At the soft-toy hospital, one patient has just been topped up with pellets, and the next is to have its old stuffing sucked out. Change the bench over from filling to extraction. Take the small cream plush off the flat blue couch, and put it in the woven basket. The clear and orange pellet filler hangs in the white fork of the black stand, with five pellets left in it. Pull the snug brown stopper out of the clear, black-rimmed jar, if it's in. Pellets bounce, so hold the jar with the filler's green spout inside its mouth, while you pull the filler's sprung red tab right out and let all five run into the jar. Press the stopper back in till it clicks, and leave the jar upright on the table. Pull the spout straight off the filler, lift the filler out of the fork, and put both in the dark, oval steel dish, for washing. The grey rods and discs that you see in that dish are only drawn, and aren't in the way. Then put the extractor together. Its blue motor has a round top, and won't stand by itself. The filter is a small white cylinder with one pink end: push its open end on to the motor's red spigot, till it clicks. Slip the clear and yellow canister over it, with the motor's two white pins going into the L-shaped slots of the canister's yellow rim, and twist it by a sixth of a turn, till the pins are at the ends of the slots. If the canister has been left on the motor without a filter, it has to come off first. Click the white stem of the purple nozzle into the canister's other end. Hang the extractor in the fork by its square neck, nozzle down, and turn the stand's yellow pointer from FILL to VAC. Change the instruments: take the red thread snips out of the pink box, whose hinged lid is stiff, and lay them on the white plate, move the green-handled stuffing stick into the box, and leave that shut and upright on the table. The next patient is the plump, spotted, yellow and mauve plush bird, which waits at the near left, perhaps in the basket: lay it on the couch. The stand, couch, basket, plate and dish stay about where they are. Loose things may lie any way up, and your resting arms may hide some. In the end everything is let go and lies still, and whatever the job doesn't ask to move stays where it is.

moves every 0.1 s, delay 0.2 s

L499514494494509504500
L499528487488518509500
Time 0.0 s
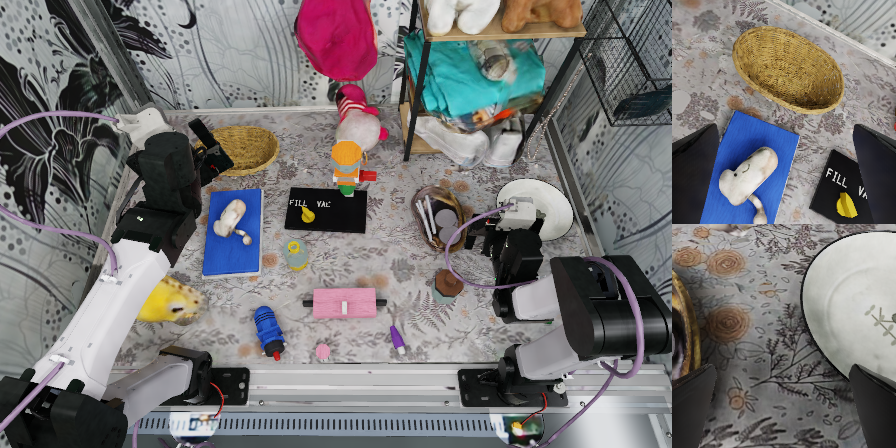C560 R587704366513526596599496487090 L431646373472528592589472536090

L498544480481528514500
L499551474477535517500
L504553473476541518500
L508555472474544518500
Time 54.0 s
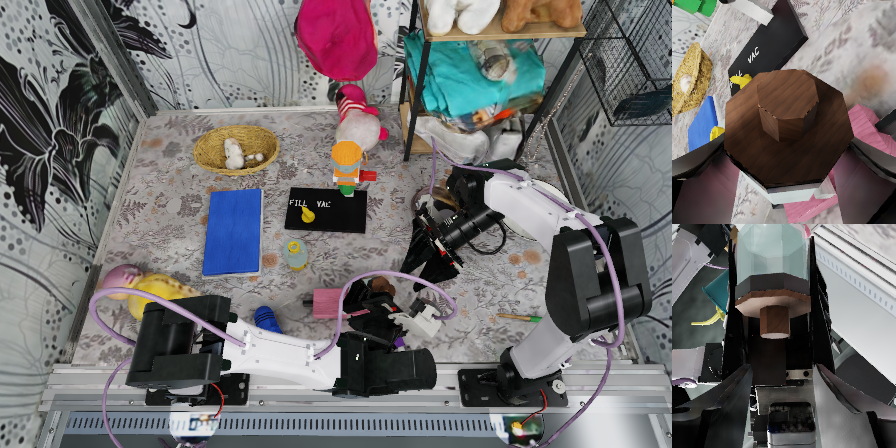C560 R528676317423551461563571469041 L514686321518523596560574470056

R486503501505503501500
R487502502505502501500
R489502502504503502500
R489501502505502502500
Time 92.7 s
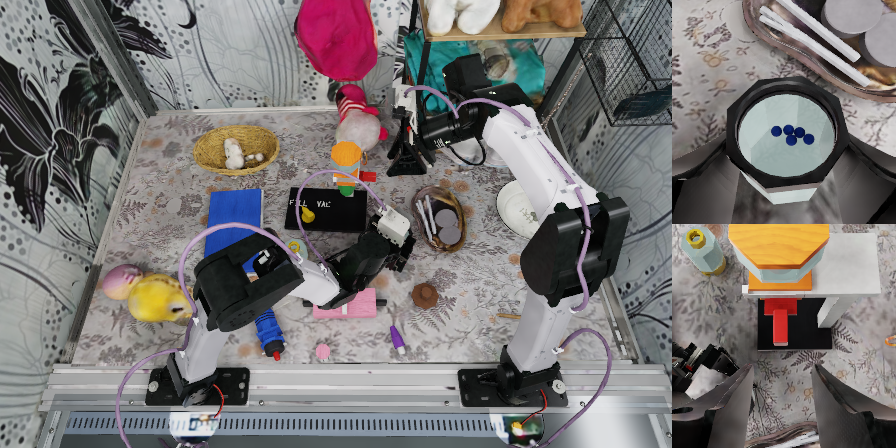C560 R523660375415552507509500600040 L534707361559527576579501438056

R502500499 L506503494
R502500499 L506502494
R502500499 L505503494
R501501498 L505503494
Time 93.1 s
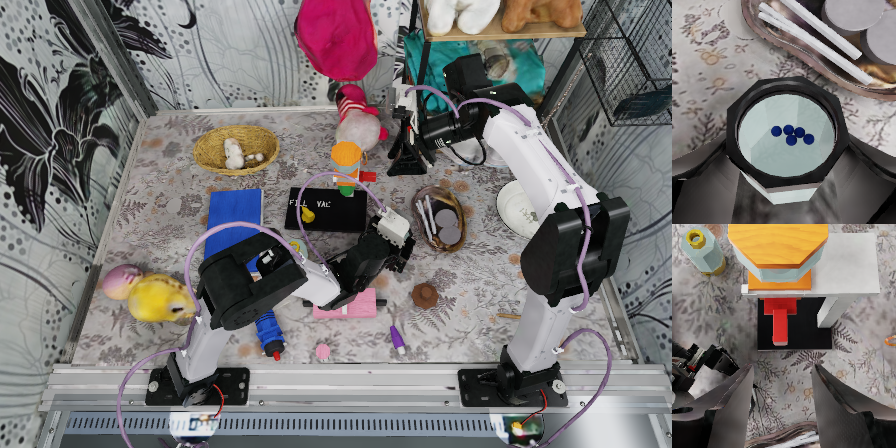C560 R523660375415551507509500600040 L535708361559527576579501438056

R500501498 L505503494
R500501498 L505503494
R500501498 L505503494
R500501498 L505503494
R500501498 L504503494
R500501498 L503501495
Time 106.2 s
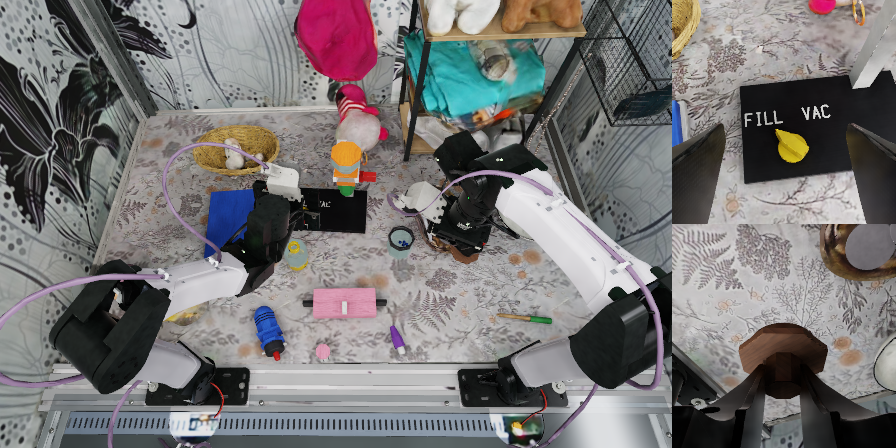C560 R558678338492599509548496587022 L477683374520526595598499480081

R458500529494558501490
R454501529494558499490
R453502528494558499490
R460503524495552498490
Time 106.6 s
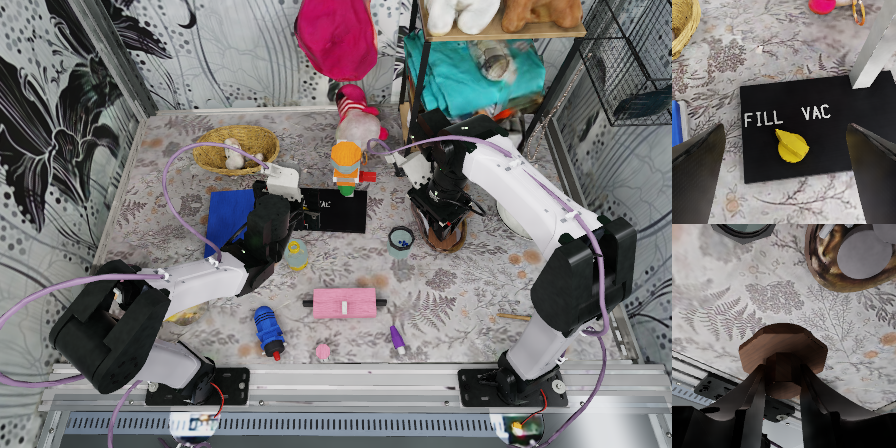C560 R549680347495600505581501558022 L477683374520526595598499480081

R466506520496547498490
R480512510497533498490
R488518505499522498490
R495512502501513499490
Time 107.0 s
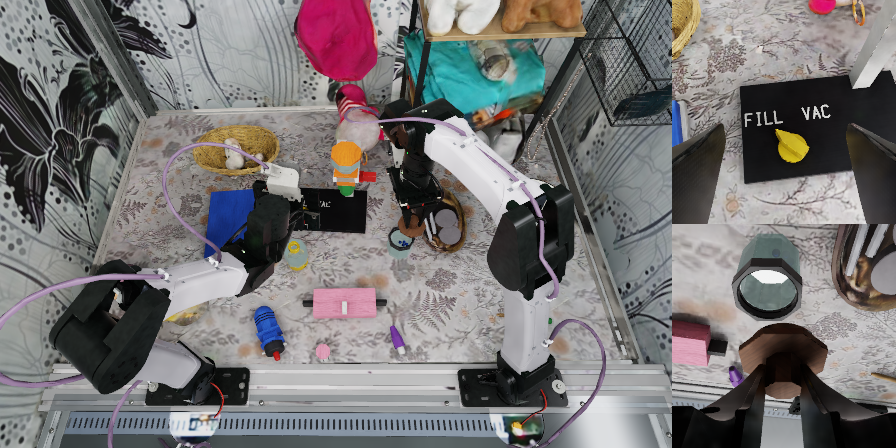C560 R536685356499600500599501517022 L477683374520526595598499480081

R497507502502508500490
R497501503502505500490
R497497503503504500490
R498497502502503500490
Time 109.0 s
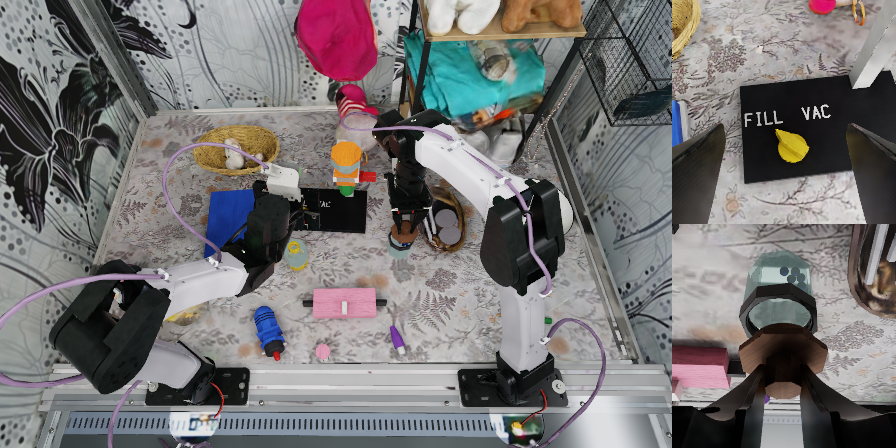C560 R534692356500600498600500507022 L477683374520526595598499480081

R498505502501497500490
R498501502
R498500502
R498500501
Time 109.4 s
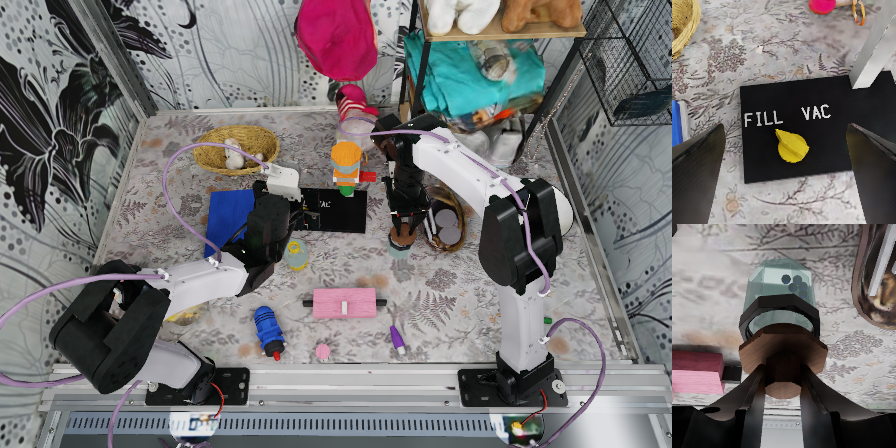C560 R534695356500600498599500510022 L477683374520526595598499480081

R498502501
R499505501
R499507501
R499508501
R498505502
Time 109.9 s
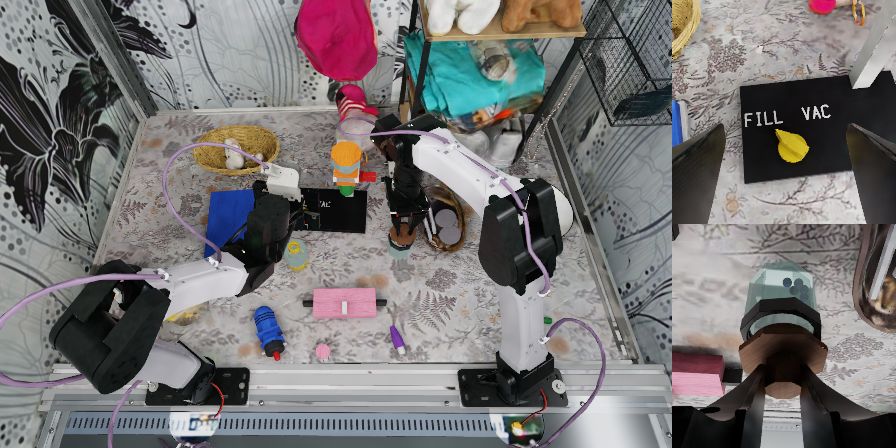C560 R534696356500600498599500510022 L477683374520526595598499480081

R498503502
R499502501
hold
hold
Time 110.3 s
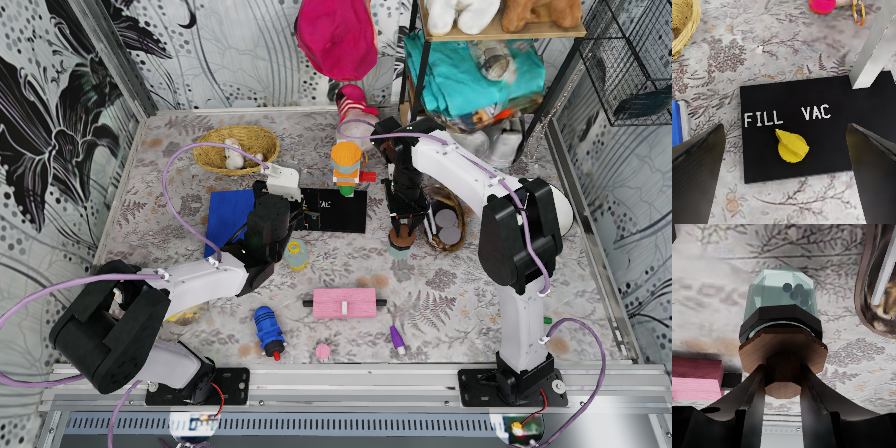C560 R534697356500600498599500510022 L477683374520526595598499480081

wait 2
R497500502
R496500503
R496500501
R496500500
R497500499
R499500498
R501500498
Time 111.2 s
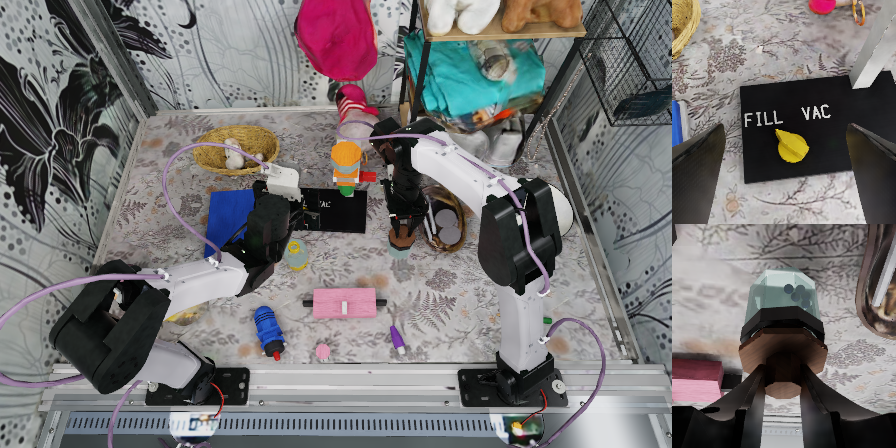C560 R533697356500600499599500511022 L477683374520526595598499480081

R503500499
R503500501
R503500503
R501500505
R499500506
R497500505
R495500504
R497499503
R500500501
hold
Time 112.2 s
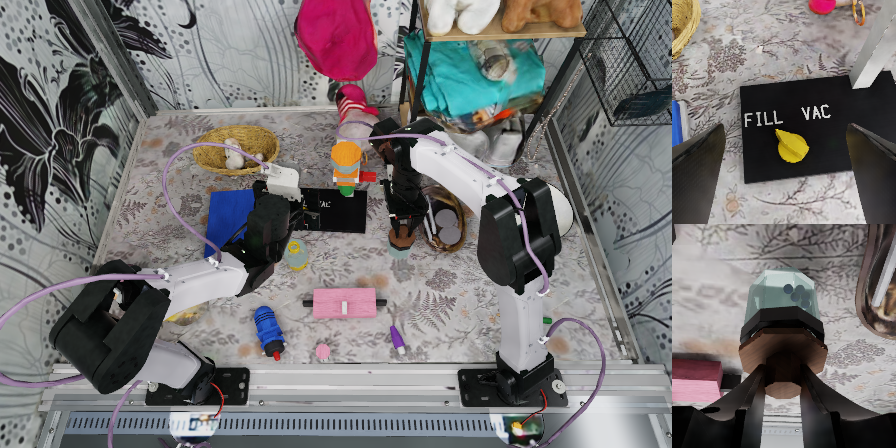C560 R533697356500600498599500511022 L477683374520526595598499480081

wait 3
R500502501
R500505501
R500507502
R500509502
R501509502500500499490
R501509502
R501511502
R501513502
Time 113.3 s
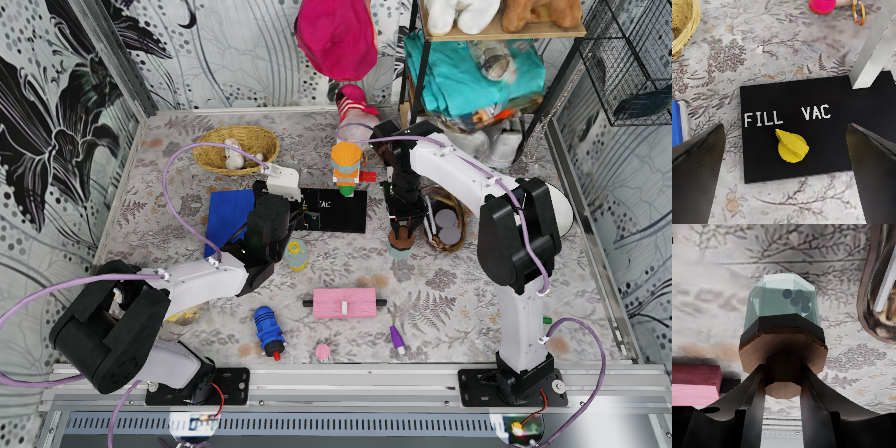C560 R533699356500600499599500511022 L477683374520526595598499480081

R501513502
R501513502
R501513502
R501513502
R501510502
R501507502
R500504501500500500490
R500501501
hold
R500502501
R500502501
R500502501
R500502501
R500502501
R500502501
R500502501
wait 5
R500501501500500500525 L487495505500496500500
R500500500500500500525 L475490509500493500500
R500500500500500500524 L462484514500489500500
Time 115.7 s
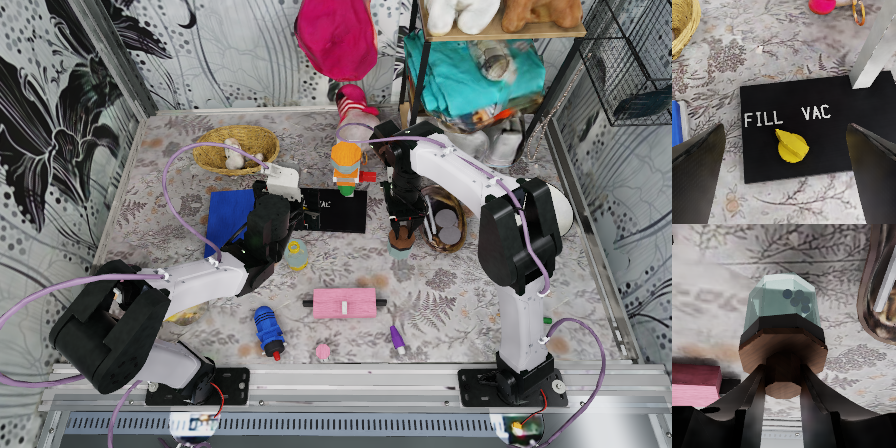C560 R533699356500600499599500511022 L477683374520526595598499480081

R503499499 L458479516500488500500
R503499499 L464479515500489500500
R503499499 L470483513499491500500
R503483499 L483492507498495501500
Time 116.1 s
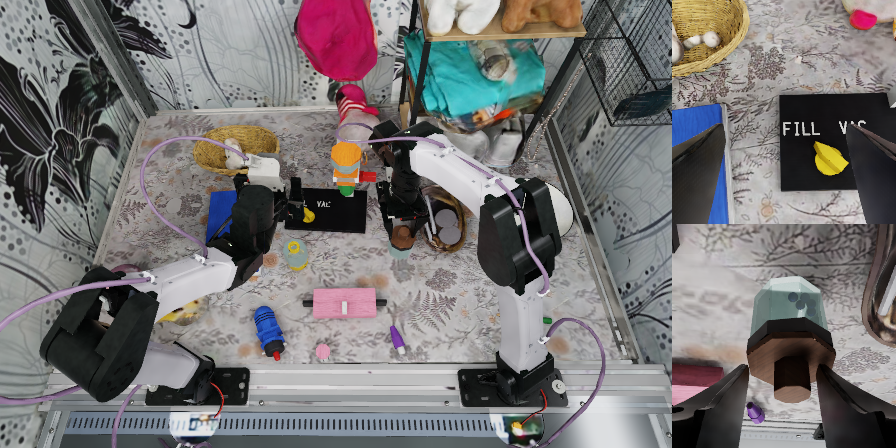C560 R533699356499600499599501511046 L464678379507524597600498493081

R503467499 L492498502498498501500
R506455489
R509446479
R503452474513502499500 L501498500
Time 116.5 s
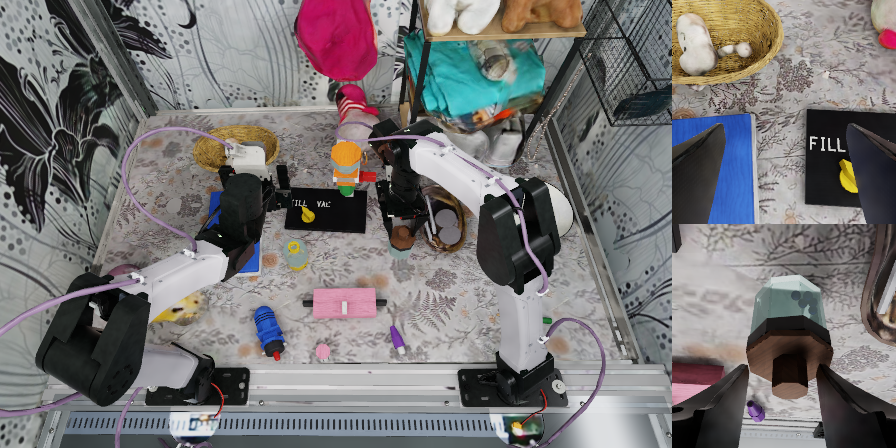C560 R532697357499600499599501511046 L459676381503525597600499498081

R492454474527503500500 L501498500
R478459484541505502518 L501497500
R467464501551507504518 L501497500
R462471519556510506527 L501497500
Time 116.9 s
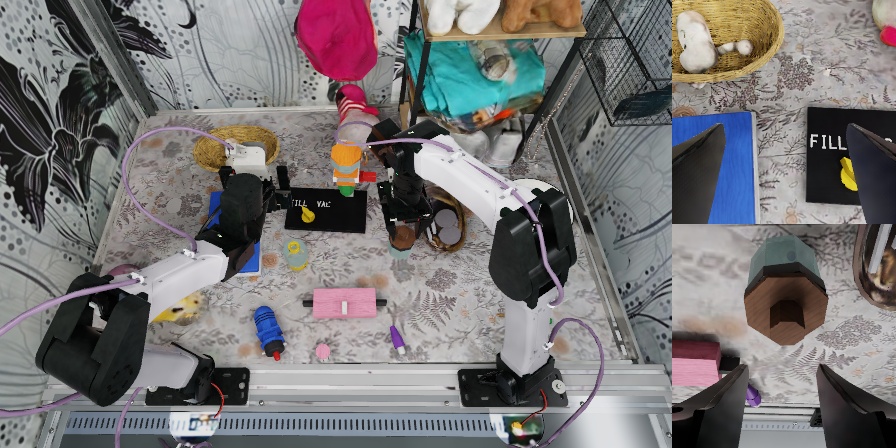C560 R532689347503599512599495514051 L459677381502526597600499498081

R463476528557512506515 L501497501
R463474531559513508523 L501497501
R463467532560513510513 L501497501
R466460531558513512509 L501497501
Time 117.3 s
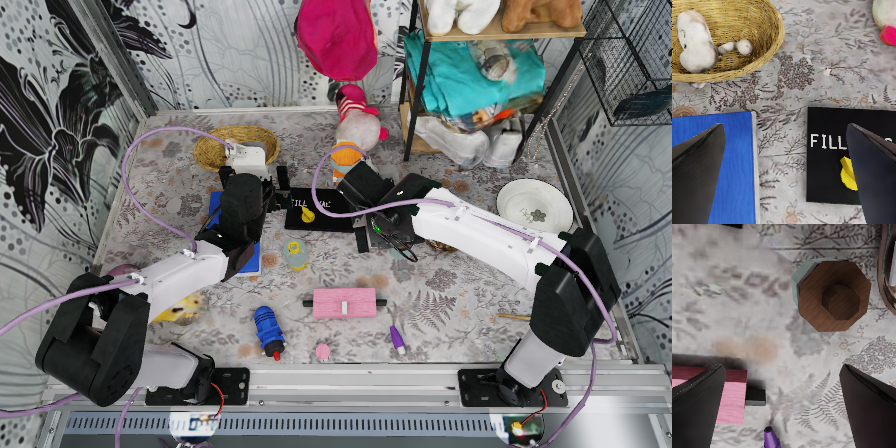C560 R521690347503584555599488512081 L459677381502526597600499498081

R468454530556513513500 L501497501
R473452527550512514500 L501497501
R478455523544512512500 L501497501
R482462519537510510500 L501497500
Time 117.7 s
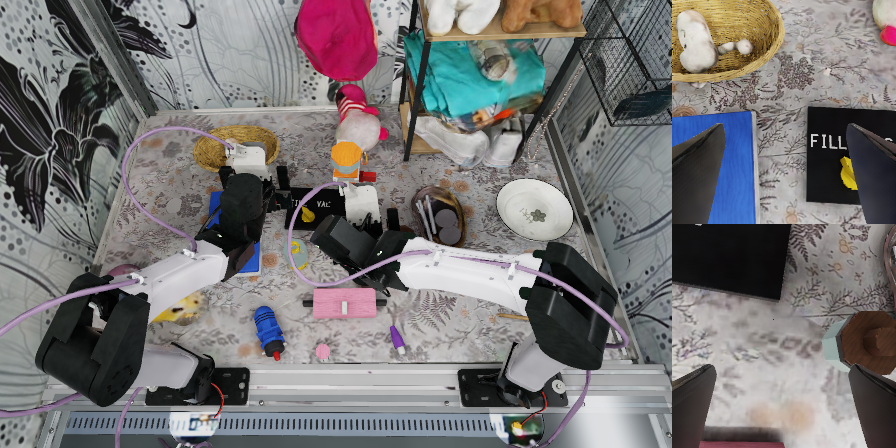C560 R511688351502550587599489504090 L459677381502526597600499498081

R485467515532509508500
R488469511527508507500
R489468509524507508500
R490468510522506508500
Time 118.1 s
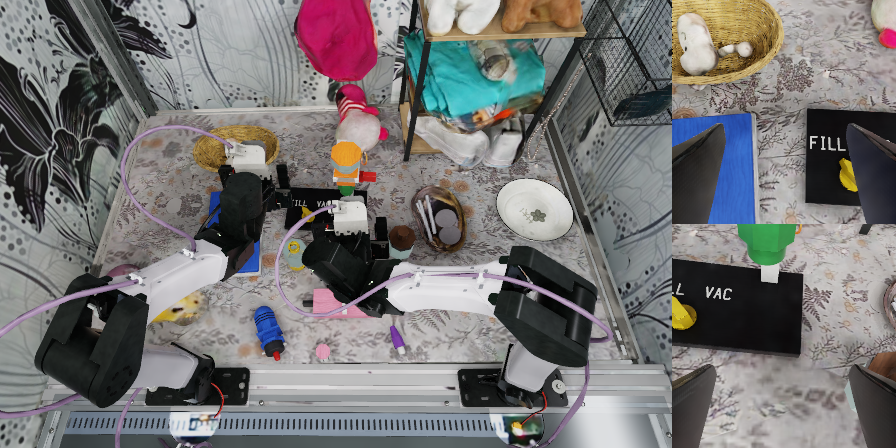C560 R506686355504526597600491499090 L459676381503525597600499498081

R492470511519505508500
R496473521515504507500
R499473530511504507500
R501474526508503507500
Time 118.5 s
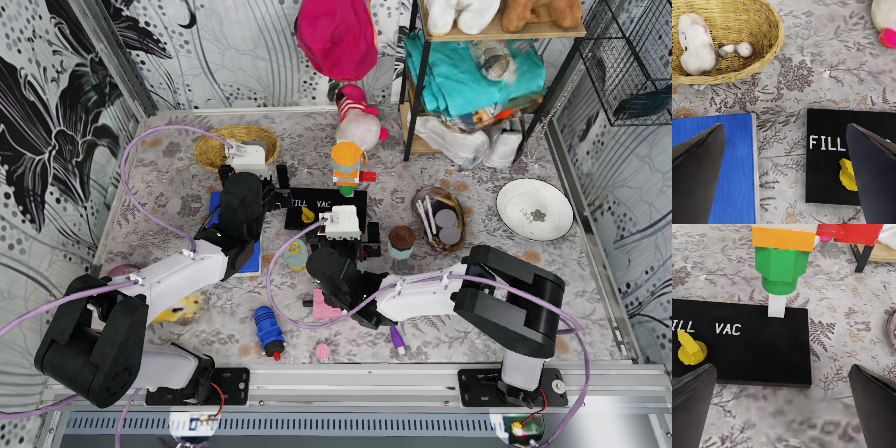C560 R502684358506508600600492495090 L459676381503526597600499498081

R500476520505502507500
R494475511504500507500
R491476506504499507500
R490477506504498507500
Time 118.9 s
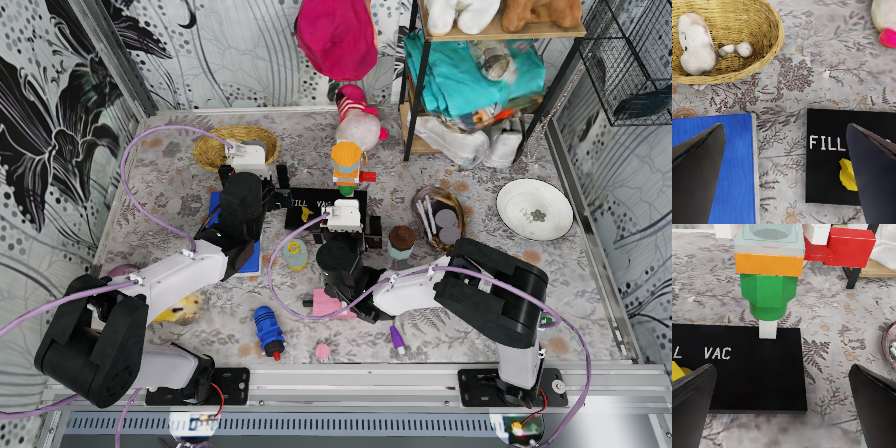C560 R505684364510503599599493490090 L459676381503526597600499498081

R491477506504498507500
R491478506503499506500
R491480505503499506500
R492480505503499506500
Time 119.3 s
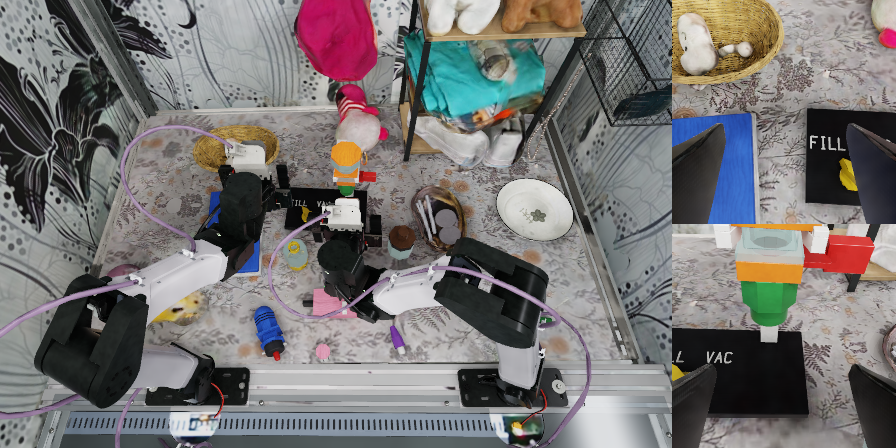C560 R505683364509502600599494491090 L459676381503526597600499498081

R492480505503499506500
R492480505502499506500
R492481505502499506500
R492481505502499505500
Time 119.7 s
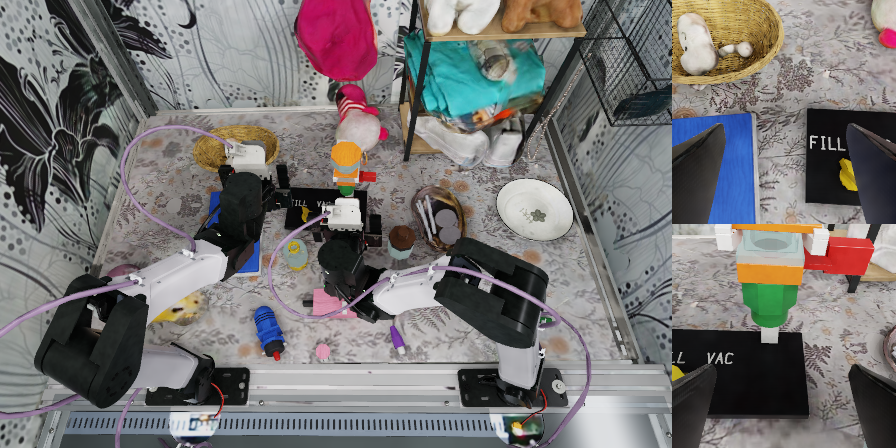C560 R505682364509502600599494491090 L459676381503526597600499498081

R492481505502499505500
R492481505502499505500
R492481505502499506500
R492481505502499506500
R492481505502499505500
R500500500500500500500
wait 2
R499496501
R499492501
R499491501
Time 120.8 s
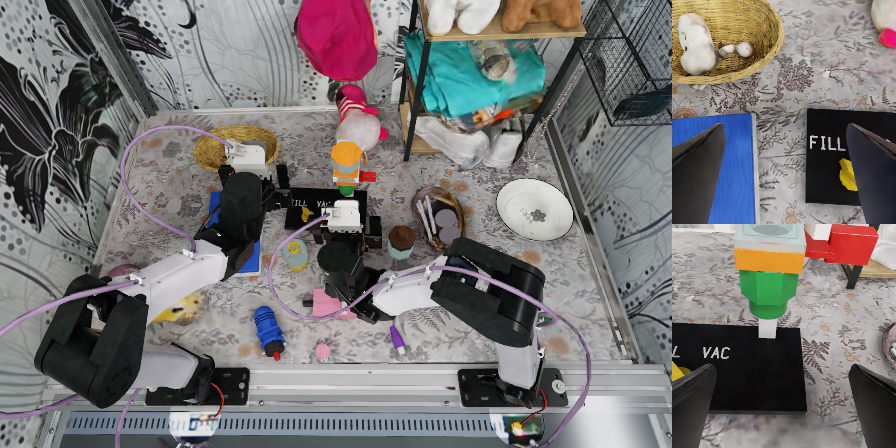C560 R505684364510503600599492491090 L459676381503526597600499498081

R499491501
R499491501
R498491501
R499491501
R499492501
R498492501
R499491501
R499491501
R497486502502500504500
R495482503502500505500
R494478503503499506500
R493476504503499507500
R493476504503499507500
R492473504503499508500
R491470505504499509500 L500500501
R491467506504499509500
R490466506504499510500
R492468505504499509500
R492470504504498508500
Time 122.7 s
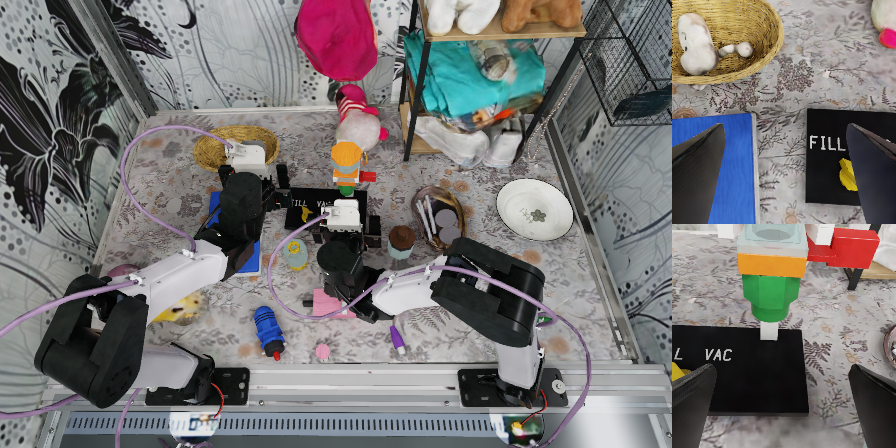C560 R504684364509502600599493491090 L459676381503526597600499498081

R493473504503499507500
R493473504503499508500
R494473504503499508500
R494474503503499507500
R494474503503499507500
R494474503503499507500
R495474504503499507500
R495474504503499507500
R495477503503499506500
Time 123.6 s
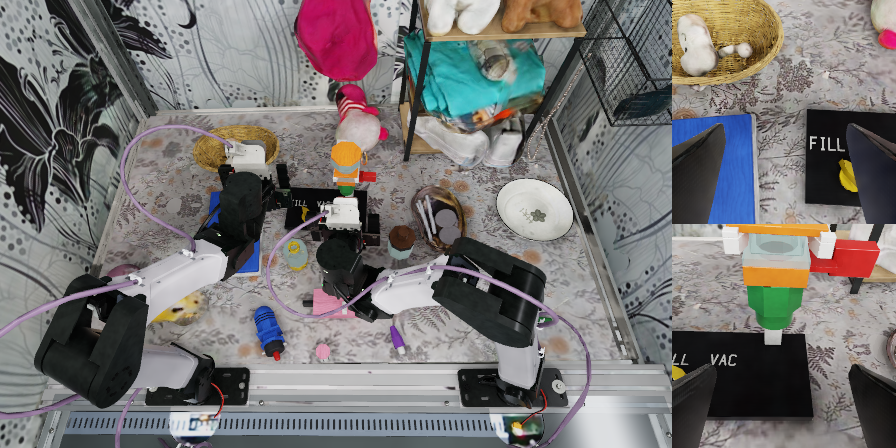C560 R504682364509502600599495491090 L459676381503525597600499498081

R495482502502499505500
R495486502502499504500
R495486503502499504500
R495486503502499504500
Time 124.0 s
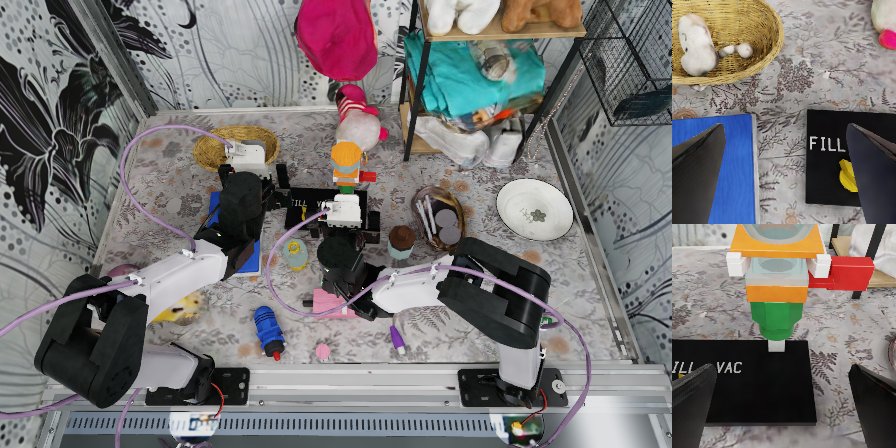C560 R503679365509501600600497491090 L459676381502526597600499498081

R495486503502499504500
R495486502502499504500
R495486502502499504500
R495486502502499504500
R496486503502499504500
R496486503502499504500
R496487503501499504500
R496488502501499504500
R496488502501499504500
R497489501501499503500
R497490501501499503500
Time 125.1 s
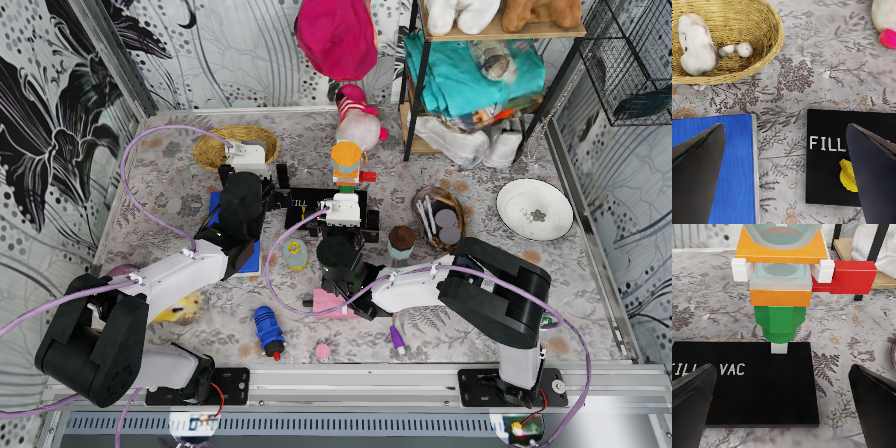C560 R503679365509500600600498491090 L459676381502526597600499498081

R497490501501499503500
R497489501501499503500
R497489501501499503500
R498489501501499503500
R498490501501499503500
R498490501501499503500
R498490501
R498490501
R498491501
R498491501
R498491501
R498491501
R498491501
R498492501
R498493500
R498497500
hold
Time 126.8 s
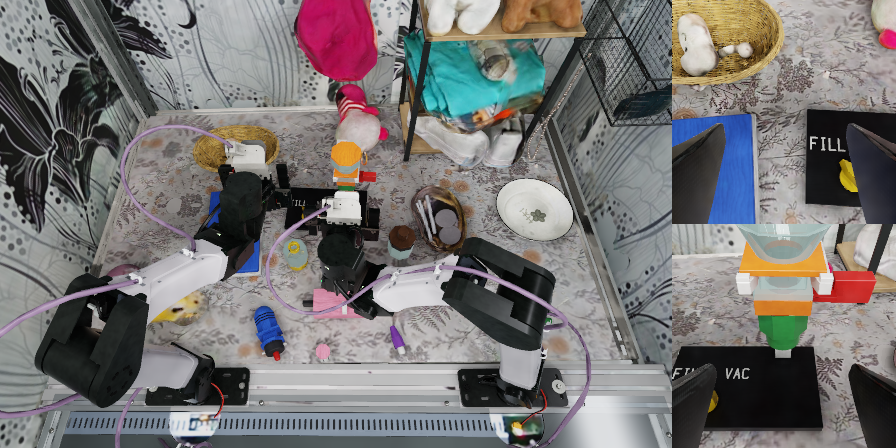C560 R502676365508500600600501492090 L459676381502525597600499498081

hold
hold
R501502512500501500466
R502502521500501501466
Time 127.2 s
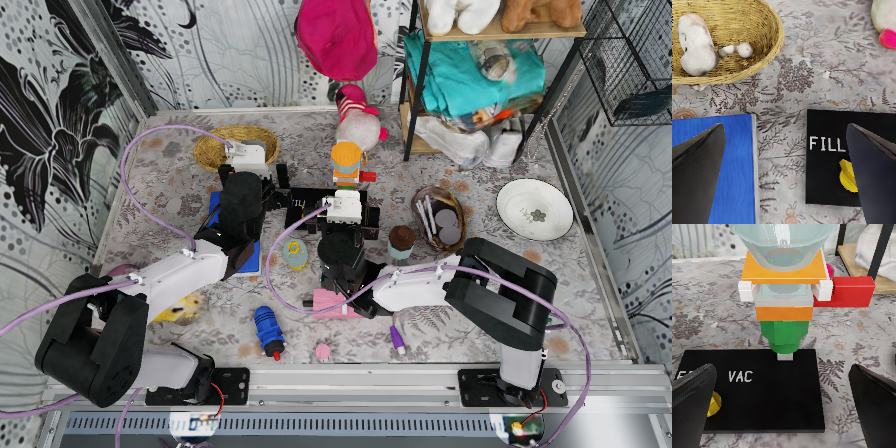C560 R502675365508500600600501492090 L459676381502525597600499498081

R502502523500501501476
R503508523
R501514519498500497500
R498517513498499496500
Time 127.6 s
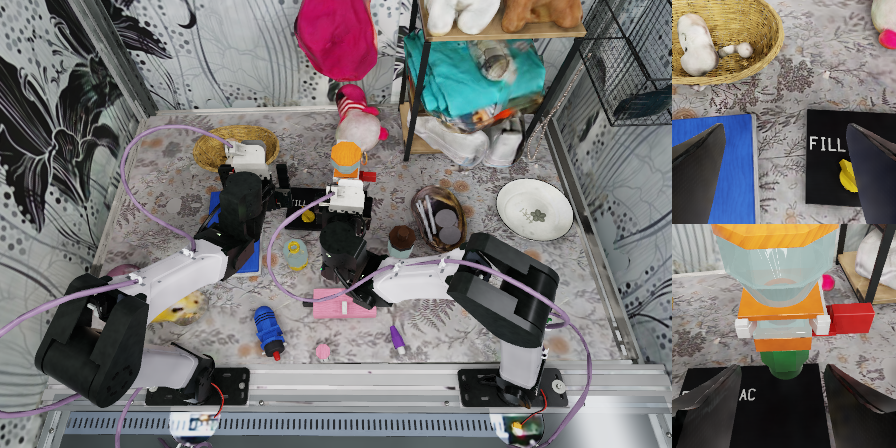C560 R503671371510498600599506490056 L459676381502525597600499498081

R498518513498499496500
R499518512498499496500
R499516513498500496500
R500515514498500497500
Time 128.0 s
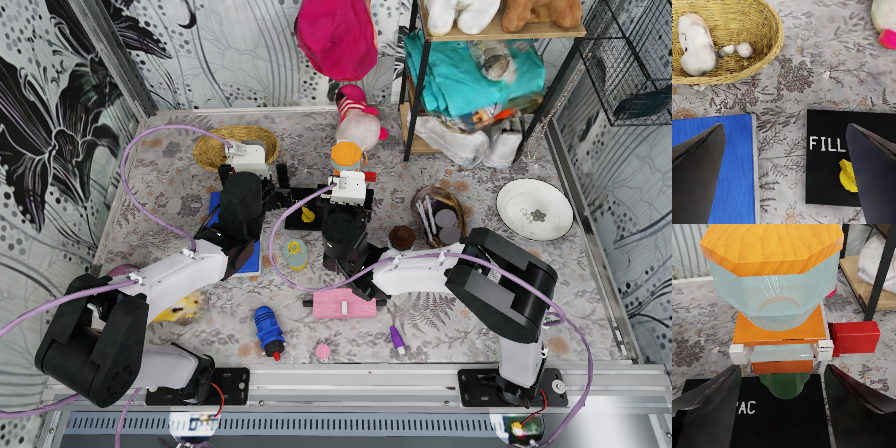C560 R503672374509498600599506491056 L459676381502525597600499498081

R500515513498500497500
R500516513498500497500
R499515511498500497500
R499513509499500497500
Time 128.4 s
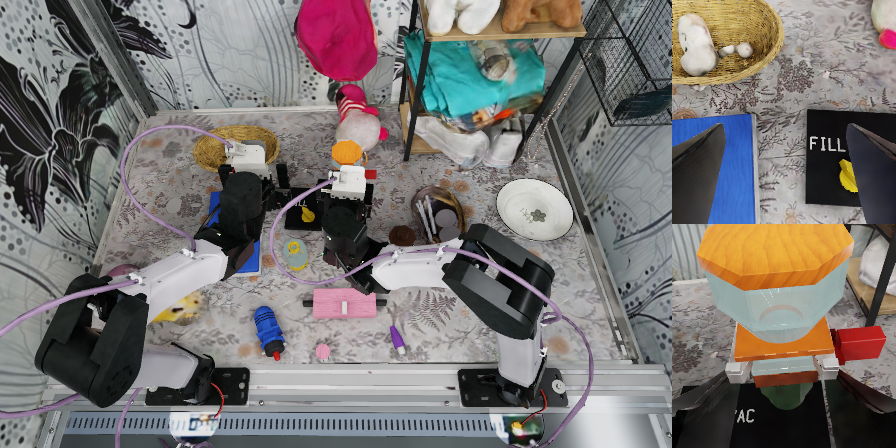C560 R503672376509498600599505491056 L459676381502525597600499498081

R499512507
R500510506
R500510506
R500510506
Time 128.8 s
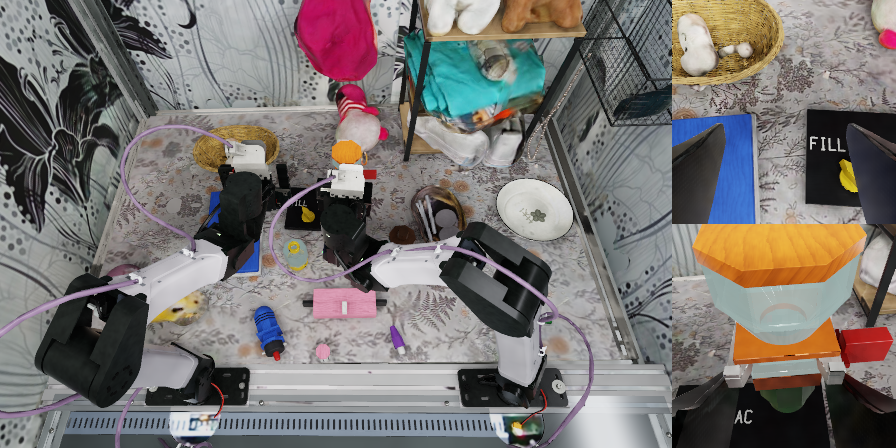C560 R503673378509499600600504491056 L459676381502525597600499498081

R500510506
R500510506
R500510506
R500510506
R500509505
R500506501
hold
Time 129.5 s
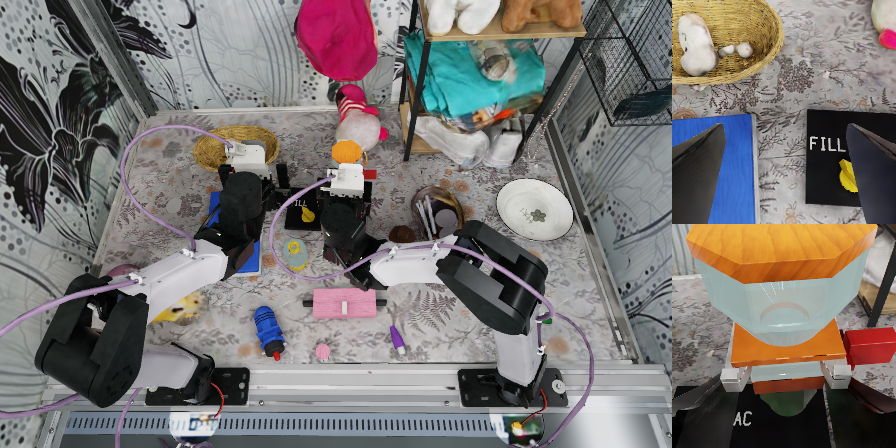C560 R503675379509499600600504491056 L459676381502525597600499498081

R499499498
hold
hold
hold
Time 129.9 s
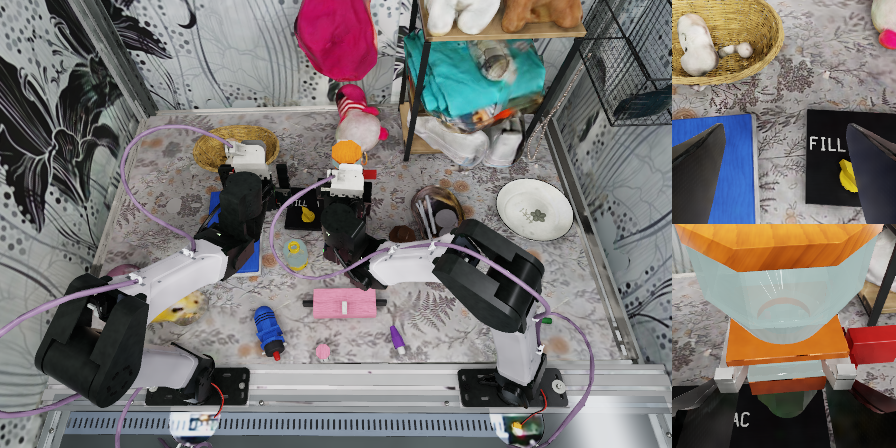C560 R503676380509499600600503491056 L459676381502525597600499498081

hold
hold
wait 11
R501501500499500500460
R501500500499500500460
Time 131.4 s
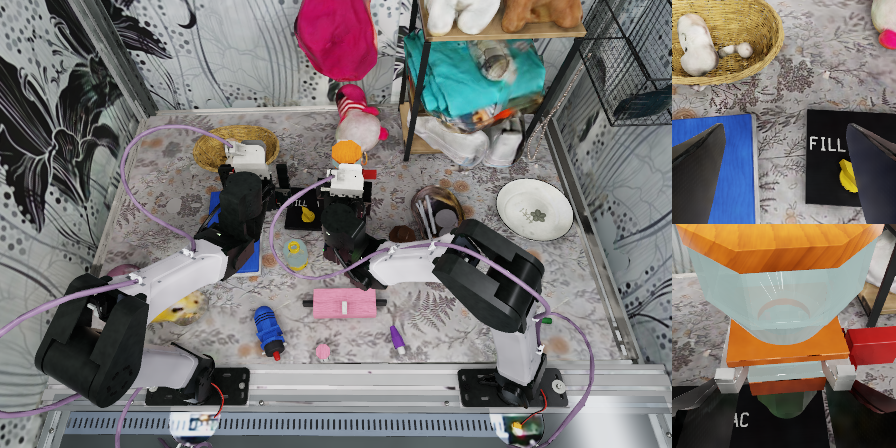C560 R503676380509499600600503491056 L459676381502525597600499498081

R500501500499500500460
R500500499499500500462
R499500499500500500462
R500500500500500500462
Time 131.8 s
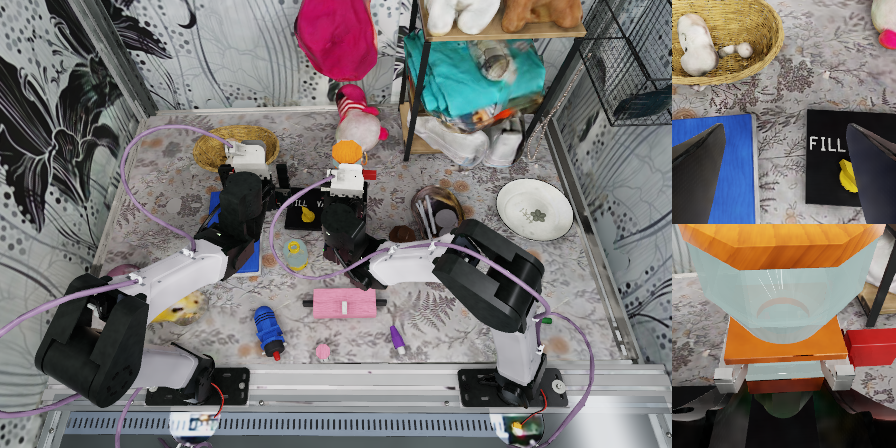C560 R503676380509499600600503491039 L459676381502525597600499498081

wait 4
R500504499499500499490
R501508499498500498490
R501511499497500496490
R502515499496500495490
R502517498495500494490
R503520498495500493490
R503521498494500492490
R503521498494500492490
R503521498495500493490
R503521498495500493490
R503521498495500493490
R503521497491499493490
R503521496488499493490
R503520496488499494490
R502511496492499496490
R500497499500500501490
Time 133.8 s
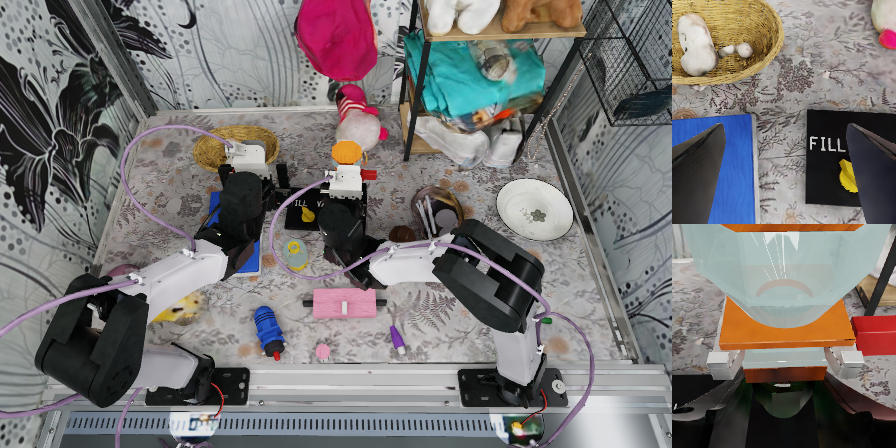C560 R504682379509507599599495492039 L459676381502525597600499498081

R498489502507500503490
R498487503511500503490
R499489504513501503490
R502495502510501501490
